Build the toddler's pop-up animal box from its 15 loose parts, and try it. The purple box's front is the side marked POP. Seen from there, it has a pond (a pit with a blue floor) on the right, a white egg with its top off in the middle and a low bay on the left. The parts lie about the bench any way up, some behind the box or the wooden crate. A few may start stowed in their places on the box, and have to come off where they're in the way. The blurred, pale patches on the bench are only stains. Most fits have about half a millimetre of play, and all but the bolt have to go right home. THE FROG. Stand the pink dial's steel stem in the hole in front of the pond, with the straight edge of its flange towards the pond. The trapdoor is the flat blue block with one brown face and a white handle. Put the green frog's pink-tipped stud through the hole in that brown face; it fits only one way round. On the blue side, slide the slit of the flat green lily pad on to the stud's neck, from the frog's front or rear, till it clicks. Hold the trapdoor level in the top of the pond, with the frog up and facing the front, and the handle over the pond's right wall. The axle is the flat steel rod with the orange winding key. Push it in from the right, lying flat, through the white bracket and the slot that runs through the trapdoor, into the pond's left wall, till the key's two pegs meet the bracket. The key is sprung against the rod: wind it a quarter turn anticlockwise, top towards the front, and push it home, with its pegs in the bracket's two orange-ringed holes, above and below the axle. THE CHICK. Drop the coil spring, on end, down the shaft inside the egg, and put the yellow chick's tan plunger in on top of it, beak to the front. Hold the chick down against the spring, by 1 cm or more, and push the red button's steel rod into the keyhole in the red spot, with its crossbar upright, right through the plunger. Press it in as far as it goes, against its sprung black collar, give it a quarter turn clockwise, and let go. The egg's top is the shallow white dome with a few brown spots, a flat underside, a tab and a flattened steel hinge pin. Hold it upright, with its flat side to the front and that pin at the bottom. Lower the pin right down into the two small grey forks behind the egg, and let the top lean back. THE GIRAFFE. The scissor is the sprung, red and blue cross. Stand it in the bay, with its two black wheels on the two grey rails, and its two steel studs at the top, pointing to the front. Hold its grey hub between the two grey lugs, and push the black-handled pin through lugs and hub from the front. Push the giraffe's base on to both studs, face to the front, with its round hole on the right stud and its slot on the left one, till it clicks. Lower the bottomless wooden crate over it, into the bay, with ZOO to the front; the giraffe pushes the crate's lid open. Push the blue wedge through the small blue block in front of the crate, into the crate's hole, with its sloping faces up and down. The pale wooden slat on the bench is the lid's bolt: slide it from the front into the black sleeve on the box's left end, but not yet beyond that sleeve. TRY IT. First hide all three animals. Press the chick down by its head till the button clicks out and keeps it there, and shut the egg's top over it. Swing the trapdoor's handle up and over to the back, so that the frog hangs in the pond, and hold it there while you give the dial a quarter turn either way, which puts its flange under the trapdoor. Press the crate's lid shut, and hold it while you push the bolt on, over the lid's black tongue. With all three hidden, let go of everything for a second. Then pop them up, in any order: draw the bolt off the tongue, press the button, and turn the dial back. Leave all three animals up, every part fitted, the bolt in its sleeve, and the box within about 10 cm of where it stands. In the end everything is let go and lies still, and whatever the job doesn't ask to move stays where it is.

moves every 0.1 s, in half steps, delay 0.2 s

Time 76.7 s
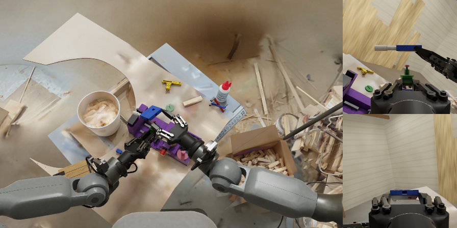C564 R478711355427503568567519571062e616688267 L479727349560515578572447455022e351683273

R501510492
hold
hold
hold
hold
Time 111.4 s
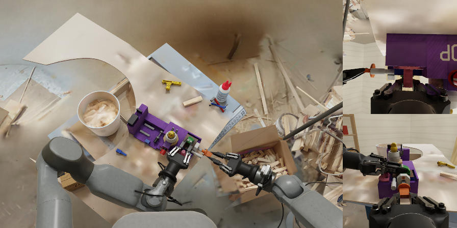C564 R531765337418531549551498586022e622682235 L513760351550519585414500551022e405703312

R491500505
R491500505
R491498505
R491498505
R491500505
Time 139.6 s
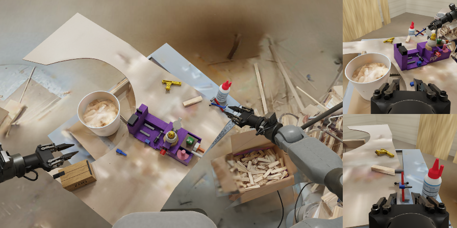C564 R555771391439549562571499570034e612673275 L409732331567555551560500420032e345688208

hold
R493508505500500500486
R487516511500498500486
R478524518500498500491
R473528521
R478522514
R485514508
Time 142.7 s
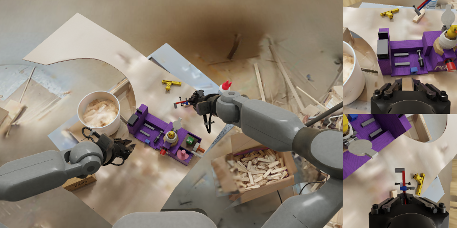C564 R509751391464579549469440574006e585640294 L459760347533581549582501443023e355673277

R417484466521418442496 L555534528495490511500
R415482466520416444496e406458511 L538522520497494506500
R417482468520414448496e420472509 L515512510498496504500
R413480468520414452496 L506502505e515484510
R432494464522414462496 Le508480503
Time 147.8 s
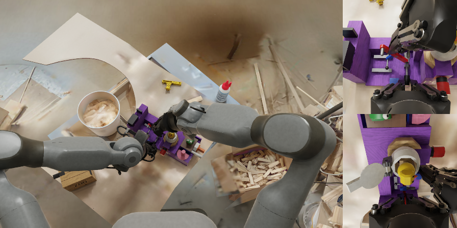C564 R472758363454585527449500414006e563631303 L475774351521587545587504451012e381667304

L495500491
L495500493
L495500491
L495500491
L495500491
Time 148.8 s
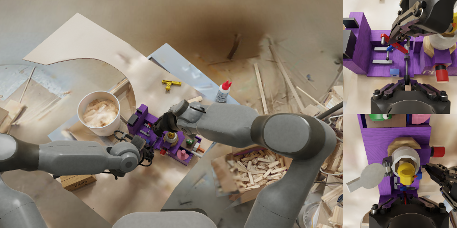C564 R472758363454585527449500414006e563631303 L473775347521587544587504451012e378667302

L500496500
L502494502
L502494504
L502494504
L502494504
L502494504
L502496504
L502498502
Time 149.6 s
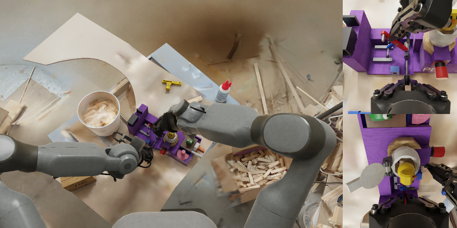C564 R472758363454585527449500414006e563631303 L472775345521587544587504451012e377667302

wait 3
R502502502
R504504502502502498496
R504504502
R500502496
hold
hold
R500502500
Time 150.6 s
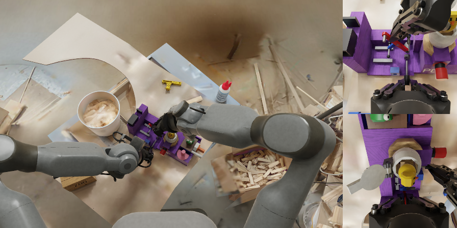C564 R473759363455585528449501414006e563632303 L472774346521587545587504451012e377667302

R500504500
R500506500
R500508500
R500506500
R500506500
R500508502
R500510502
R500510502
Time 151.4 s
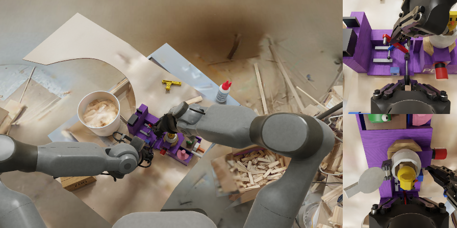C564 R473760363455585528449501414006e563632303 L472774346521587545587504451012e377667302

R500510500
R502508500
R502504500
hold
hold
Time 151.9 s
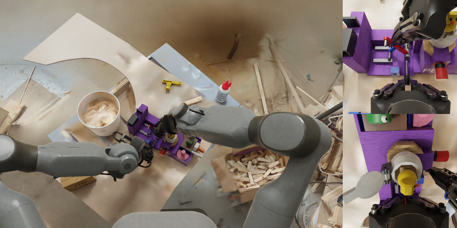C564 R473762363455585528449501414006e562633304 L472774346521587545587504451012e377667302

hold
hold
R500500502
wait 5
R500500502502500502496
hold
hold
hold
hold
R500500500 L502498502
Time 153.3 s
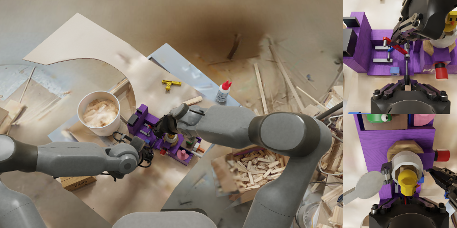C564 R472762364454584529449501414006e562634304 L472774346521587545587504451012e377667302

R498500502 L504496504500498498490
L502498504
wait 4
L500502502
L502502504
L504500504
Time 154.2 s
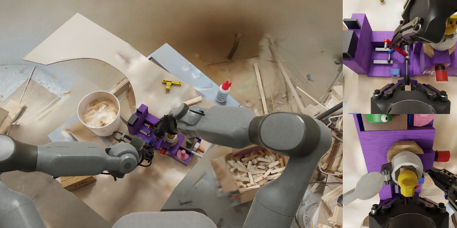C564 R472762364454584529449501414006e562634304 L472774347522586546587504451012e377667302

L506500503
L506500503
L504500502
L504500504
L505498507
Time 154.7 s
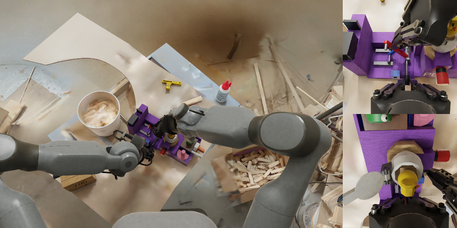C564 R472762364454584529449501414006e562634304 L473774348521587545588504452012e378667302

L505498511
L505496511
L505496513
L503496510
L503496510
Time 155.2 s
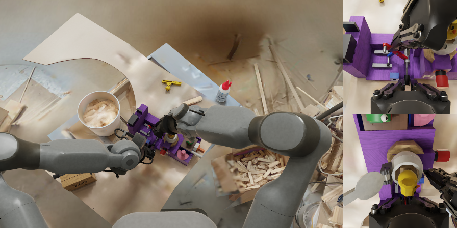C564 R472762364454584529449501414006e562634304 L474774349522587545587503451012e379667303

L505496513
L506496515
L508496517
L500500500500500500490
L500500500
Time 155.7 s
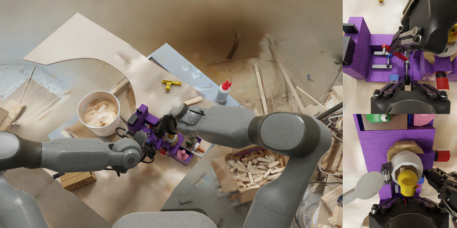C564 R472762364454584529449501414006e562634304 L474774349521587544587504451012e380667303

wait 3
L500496502
L500492500498500500490
L500492500
L502492504
L503494506
L505492511
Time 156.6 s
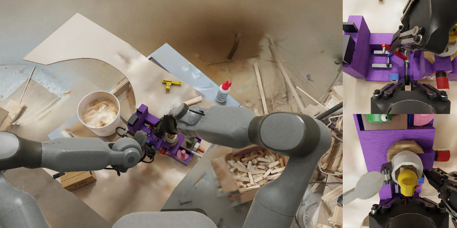C564 R472762364454584529449501414006e562634304 L474775349521588543587503451012e380667303

L507492513
L506492515
L507492513
L508492515
L508492515
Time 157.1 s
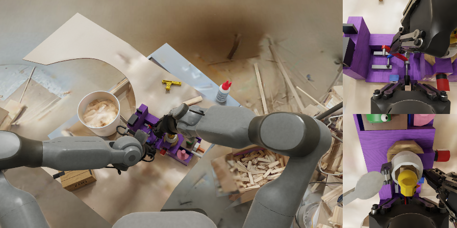C564 R472762364454584529449501414006e562634304 L475774350521588542587503451012e380667304

L508492515
L507492513
L508492515
L508492515
L508492517
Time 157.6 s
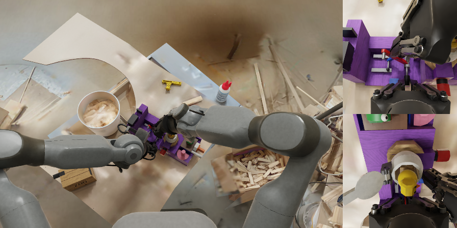C564 R472762364454584529449501414006e562634304 L476774352521588542587503451012e382667305

L508492515e511490505
L508494515e511488505
L508494515
L510494517
L500500500500500500490
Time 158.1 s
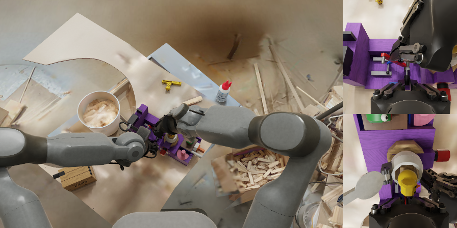C564 R472762364454584529449501414006e562634304 L477774353520588542587503451012e383666306

L500500500
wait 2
L500496500
L500494500
L500494500
L502494502
L503494506
L505494509
L507494511
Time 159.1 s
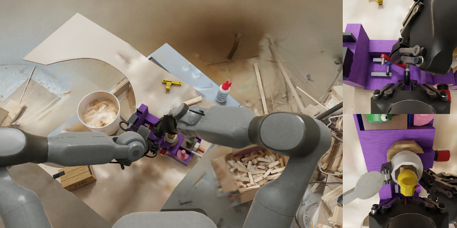C564 R472762364454584529449501414006e562634304 L477774354520588542587503451012e384666306

L507494511
L507494511
L507494513e511488505
L508494515e513486506
L507494513
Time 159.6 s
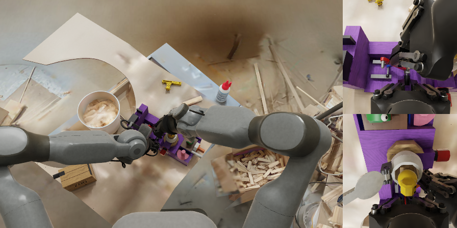C564 R472762364454584529449501414006e562634304 L477774355520589542587503451012e385665306

L507494511
L505494509
L503494508
L503494508
L503494506
L503494506
L503494508
L503494508
L502496504
L500500500500500500490
R500500500500500500514 L502500500500500500514
R500500500500500500508 L502498502500500500509
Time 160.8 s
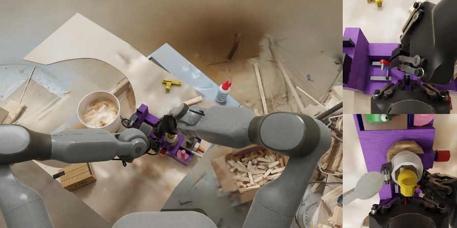C564 R472762364454584529449501414006e562634304 L478774356520589542587503451012e387664307

R500500498500500500506 L500498502500500500506
R498502496
R498502496
hold
L498492496
L497486494
L495466487502508502500
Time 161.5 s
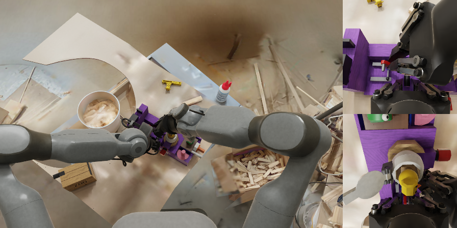C564 R472762364454584529449502414014e562634304 L478774356520589542587503451021e386663307

L494452481504514504500
R502494498 L495438473507540509500
R507486495 L496434463511564513500e484416460
R514466498498506502500 L490436461514580518500e487404454
R520452502496514504500 L487440456516592522500
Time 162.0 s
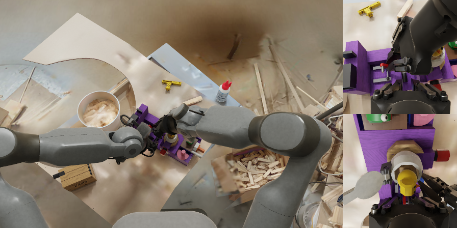C564 R472762363454584529449502414014e563633304 L478763351525588540574509433021e383655302

R525440525490540513521 L485442454515594524500
R527434541486560520521 L487440456516594522500e514404447
R532436554481578526514 L489440456516594522500e526402447
R533440562477588528500 L482442460517594524500
R531456564473590529500e528520499 L486444460516588520500
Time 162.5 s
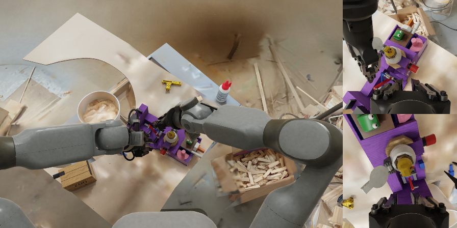C564 R478749369457583536423487438033e570630298 L477747338538589524493528404021e382633290

R530466570472590531500e519528510 L488446464516584520500
R531492568468590533500 L491460477513560514500
R532508568466588530500 L497472488507538509500e495494487
R532518568462586532500 L499488494504518504500e494502497
R531520568462584536500 L504496500
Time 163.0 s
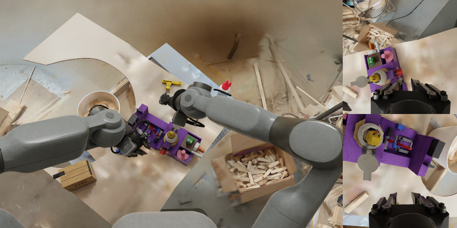C564 R488742386470584545413457523034e574635299 L474735329534594509429532438021e385620280

R532520574459582542500e506572535
R534520574459580546500e510580533
R540528577460578552500
R540536575460574554500
R544560575461568560500
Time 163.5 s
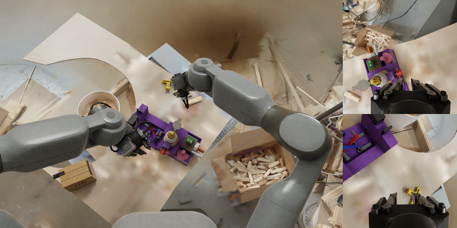C564 R495746403467588534474457587034e574651307 L474733328534594508425532441021e384621280

R544576577468562565500
R550596570471556563500
R547600564473552563500
R537580546481538546500
R527562527487526529500
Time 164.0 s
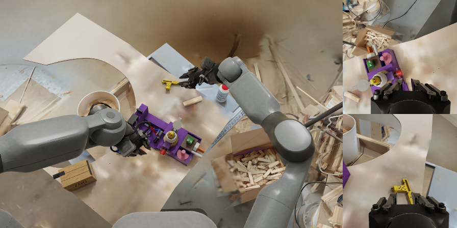C564 R503759421438571534542493591034e577676311 L474734328534594508425532442021e384621280

R507526513494512515500
R504514502
hold
hold
hold
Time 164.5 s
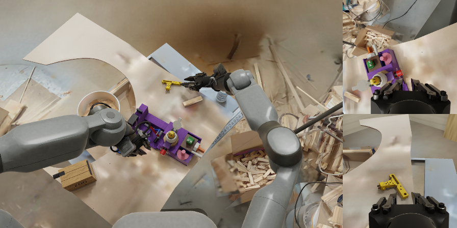C564 R507769426431561539555509583034e576690311 L474734328534594508425532442021e384621280

hold
R492512503
R485522504
R475530505
R473534509
R477526509
R483516506
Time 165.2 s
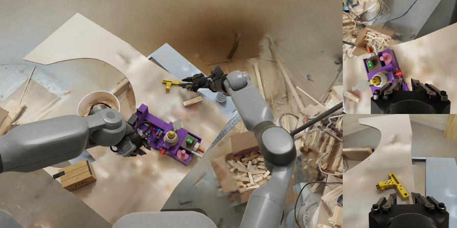C564 R504773427431561539555509583034e572692313 L474734328534594508425532442021e384621280

R494506503500500500466
R498502500500500500466
R502500500500500500478
R502502500500500500486
R502502500500500500485
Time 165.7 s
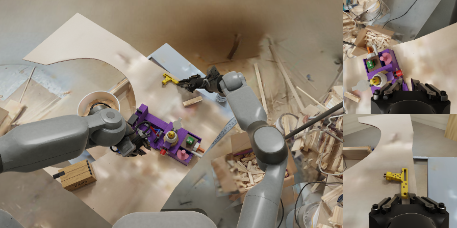C564 R501776428431561539555509583016e568695314 L474734328534594508425532442021e384621280

R500502500500500500485
hold
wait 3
R500490500 L500500500500500500514
R500478500 L500500500500500500514
R499450490500500502490 L500500500500500500510
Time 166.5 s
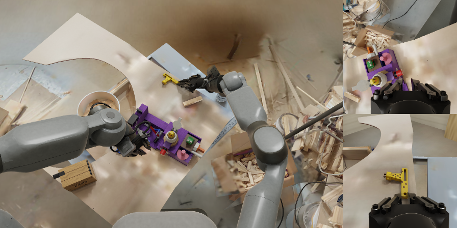C564 R501776428431561539555509583016e569694314 L474734328534594508425532442023e384621280

R500428482500502504490
R495410457495502509490
R491404437492502515490
R491402422492502517490
R491406416490502519490
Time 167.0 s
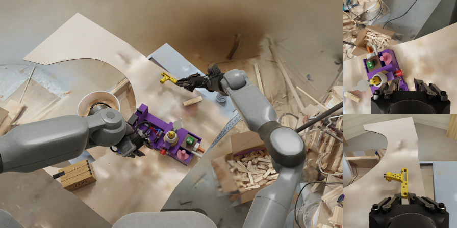C564 R499763421429559537555515582016e579688309 L474734328534594508425532442034e384621280

R486414408488502521490
R487424404488504521490
R484440393484506520490
R485452388481506522490
R483460383481504524490
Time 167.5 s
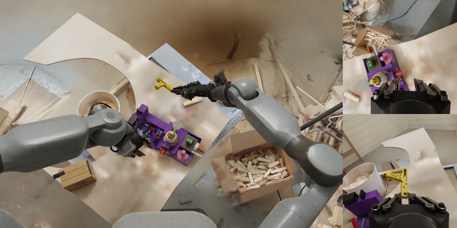C564 R494746400421551533553532578016e596682297 L474734328534594508425532442034e384621280

R483468381479506524490
R482472379475508523490
R482468379475506523490
R481476381477506522490
R483486385475508521490
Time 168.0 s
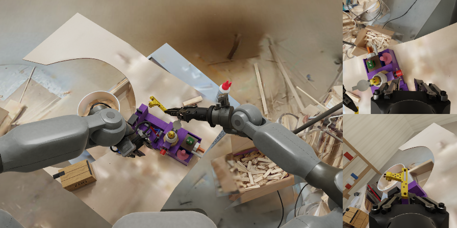C564 R487735368412539528547560565016e611683278 L474734328534594508425532442034e384621280

R481510381473506521490
R481530383473504521490
R482544389472504519490
R484546395474504517490
R489536422481504512490
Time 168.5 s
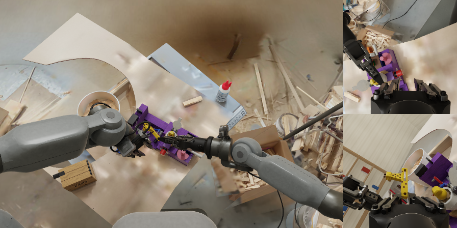C564 R482734342407527526537579549016e617684263 L474734328534594508425532442034e384621280

R492526447485502508490
R497510475494502503490
R501504490
hold
hold
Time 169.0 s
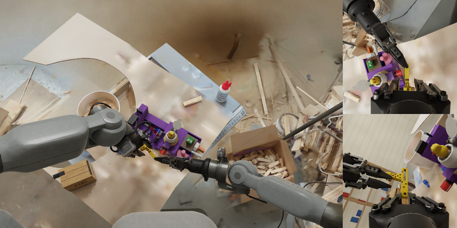C564 R479742325406522525530588536016e619685258 L474734328534594508425532442034e384621280

hold
hold
L504504498500500500486
L506510499500500498486
L510522497500502500491
L513530495
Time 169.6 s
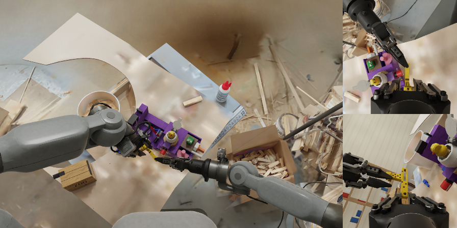C564 R479742325406522525530588535016e619685258 L474734328534594508426532442030e384621280

L512532497
L510532499
L508524501
L504516500
L502506504502500498480
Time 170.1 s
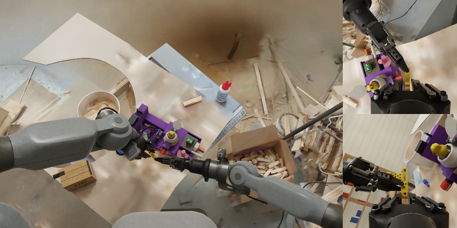C564 R479742325406522525530588535016e619685257 L477741328534594508425532442021e388623285

L500502504500500500480
L500502500500500500489
L500500500500500500492
L500500500500500500492
L500500500500500500492
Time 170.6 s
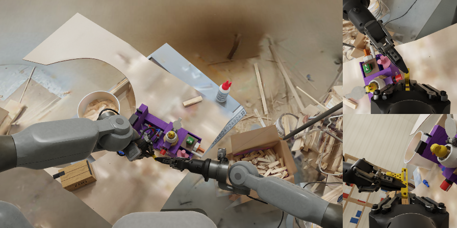C564 R479742325406522525531588535016e619685258 L478743328535593508425533443010e388624286

hold
hold
hold
hold
R498500500500498502514
R498500500500498502510
R500502500500500500508
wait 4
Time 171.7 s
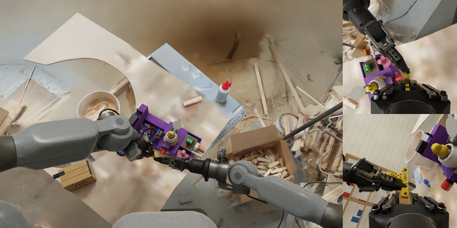C564 R479741325406522525530589536025e619685257 L478743328535593508425533443010e388624286

R506500499
R512498497
R535494496502500496500
R553490496507500493500
R582484507520498484500 L497508512496492504492
R601480516531496475500 L493516525493486507492
R617476529540498470500 L488532553486476515492
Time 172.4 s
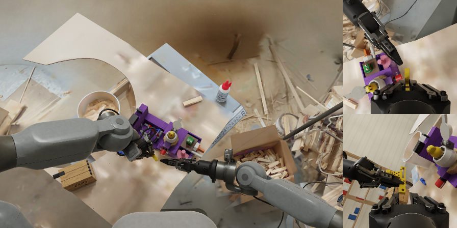C564 R487741323406525524533586539025e621683249 L478743328534594508425532442010e389624288

R623476534544498467500 L482544572480466520492
R627476537546496463500 L482550591478462520492
R627476535546496463500 L483550597478462520492e558568573
R627474535546496465500 L492542586486470515492e541570561
R625476530546496465500 L506530569491480507492
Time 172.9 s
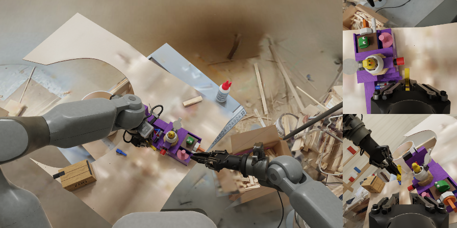C564 R516738328415543529550553569025e622680227 L473753342518598498440509421010e402630299

R617476529544498467500 L509516543496490504492
R610478527540498468500 L509508527
R580482519529498477500e490490465 L503502510e485526508
R555486514518500486500e494490479 Le477528507
R528498505507500493500 L504498500
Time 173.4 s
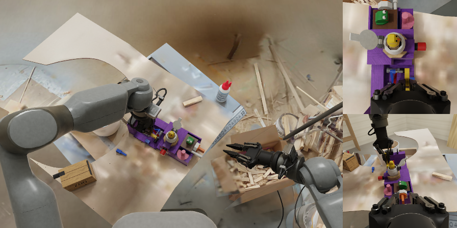C564 R544734334427553544555507583025e619680212 L474759355512599494450501414010e409640308

R510498503 L506498501
L502498500
hold
hold
L502498502500500498492
L502498502501502494491
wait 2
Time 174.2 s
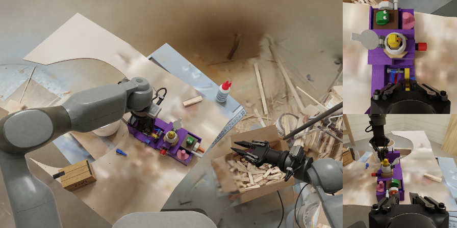C564 R549733335430554546555500583025e619679210 L474759355513599494450501413010e406643309

Le487518505
L502502500e485522504
L504502500
L502500504
L501500506
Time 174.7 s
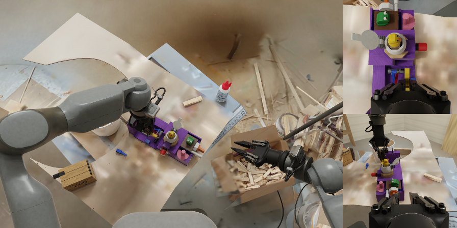C564 R549733335430554547555500583025e619679210 L474759355515599494449503414010e404646309

L501500506
L501500506e489522505
L502500504e487524505
L503500506
L503498510
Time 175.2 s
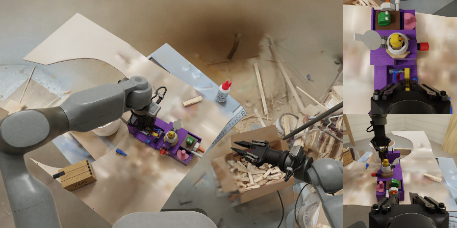C564 R549733335430554547555500584025e619679210 L475759356515599494449503414010e404647310

L503500512
L505502513
L507500513e495524507
L507500513e493524507
L507500511
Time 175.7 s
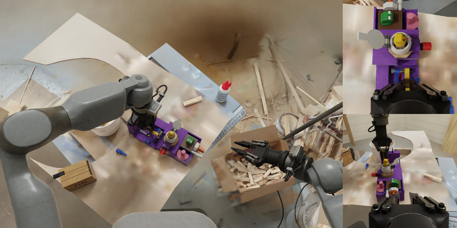C564 R549733335430554547555500584025e619679210 L476759358515599494449502414010e404649310

L507500513
L508498515
L507498511
L507496511e494514503
L507496511e492514503
